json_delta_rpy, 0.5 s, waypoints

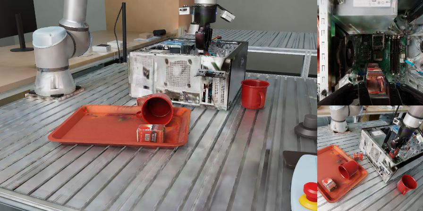R 532 159 155, 0 0 -100, 0 100 0, 38. Camera 796 -886 352, -36 87 -34, 92 38 0

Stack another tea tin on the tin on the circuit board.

{"arm": {"position": {"x": 0.4, "y": 0.1, "z": -10.5}, "rotation": {"roll": 0.0, "pitch": 0.0, "yaw": 0.1}, "grip": 0.00}}
